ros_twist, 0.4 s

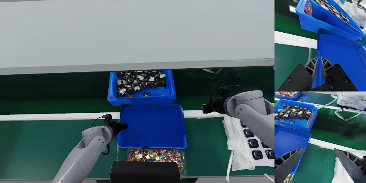R 457 -294 197, 55 16 -82, 27 -96 0, 82. L 446 116 33, 65 -32 -69, -1 -91 41, 6. Camera -17 1 939, 59 4 -80, 2 -100 -3

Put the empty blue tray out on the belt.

right_twist: {linear: {x: 0.000, y: 0.000, z: 0.000}, angular: {x: 0.00, y: 0.00, z: 0.00}}
right_gripper: {position: 0.082}
left_twist: {linear: {x: -0.023, y: 0.000, z: 0.096}, angular: {x: 0.00, y: 0.00, z: 0.00}}
left_gripper: {position: 0.000}
